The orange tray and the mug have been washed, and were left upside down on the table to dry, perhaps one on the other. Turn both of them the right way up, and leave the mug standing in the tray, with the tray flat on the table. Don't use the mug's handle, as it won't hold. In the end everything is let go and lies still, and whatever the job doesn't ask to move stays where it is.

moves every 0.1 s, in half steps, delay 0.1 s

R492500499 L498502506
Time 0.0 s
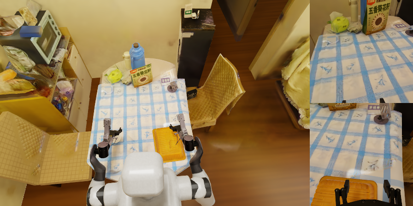C558 R531805395479560577597502524071e566794274 L421803386506559580600501492071e407794262

R484498501 L495502514
R454496498507492493495 L485504531509510509500
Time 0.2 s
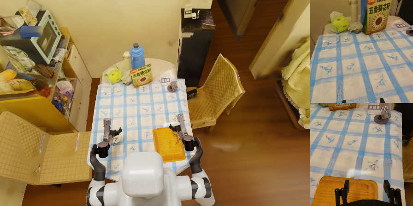C558 R530805395479560577597502524071e565794274 L420804387506559580600501492071e406793262

R430494498513484487495e519494510 L480506545517518515500e421466506
R402496494520474482486e533490517 L466516545522526526486
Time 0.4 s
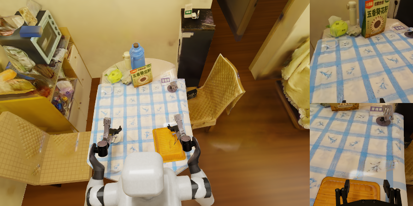C558 R526805395479558579596498527069e566794275 L420803391508555583599505487071e402792263

R390498493522470478489 L466514547527534532486
R385502488522468476484 L463518537529536535482
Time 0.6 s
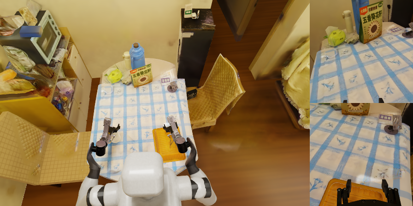C558 R516804395476554581593489535061e569793276 L417804396512548587596516478063e392787263

R389500489524468474490 L465518531531534535490
R391502487524468474486 L464518521529534535487
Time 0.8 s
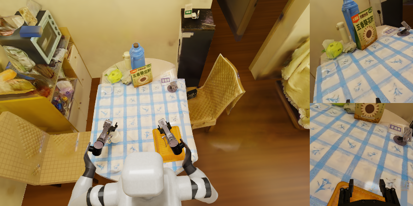C558 R505804394471549582587478544052e571792280 L414804401519538591590531469052e385782263

R391504485524468474491 L467518515529534533491
R391504485526468474487 L465512509531534533487
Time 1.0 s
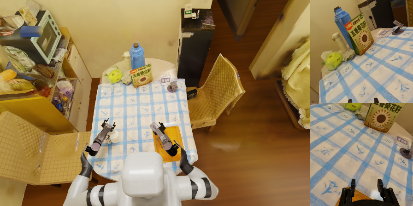C558 R494804392466545583579466551044e572791284 L411805403526530592581545462045e381778264

R389504483526468474492 L468512503529534533491
R389506481524468474487 L466510495529534533487
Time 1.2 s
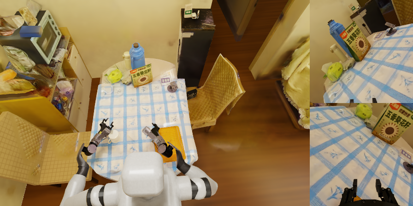C558 R481805390460539583567451556034e571791291 L407806403537521590566562458035e378775266

R387504481524468474491 L467508491531534533491
R383504480524468476485 L465510483529534533486
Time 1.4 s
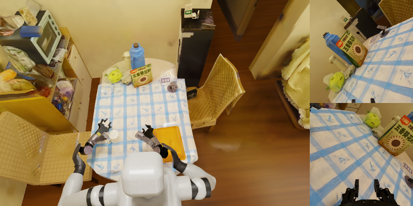C558 R472806389456537582558442557029e569790296 L406806402545517588556571458030e377774267

R381506478524468476490 L464506477530532531490
R380510474524470476486 L463504467530530529486
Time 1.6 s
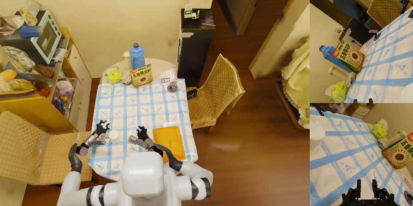C558 R461806387450534580546433558021e565790302 L403807400554513583541582460022e376773270

R380512472524470478491 L465504457530530529490
R398514476517478483494 L471506458520520520494
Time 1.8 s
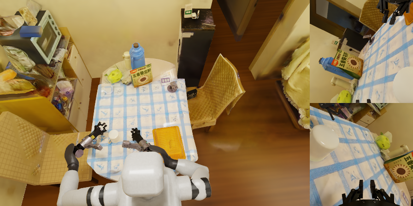C558 R449808384445532577534424556013e560789308 L400808396563510577527590466013e376773272

R421516481511488491500 L475504466511510509500
R453516488504494496500 L486508475506504504500
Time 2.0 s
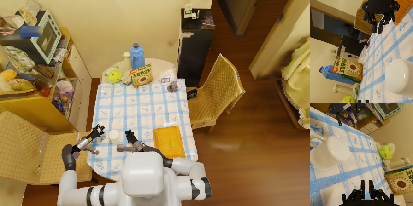C558 R440809382441531575527420554009e555789311 L398808392567509574520593470009e376773273

R475514492 L489510485e490488495
R492506499 L497504494e490488499
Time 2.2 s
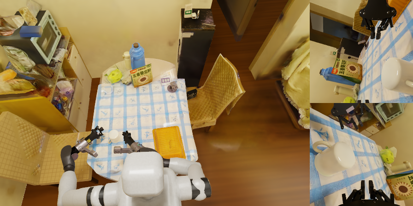C558 R436811381440531574525419554008e552789312 L397809390568509573519594472009e375772272

R496500498 L500508496
hold
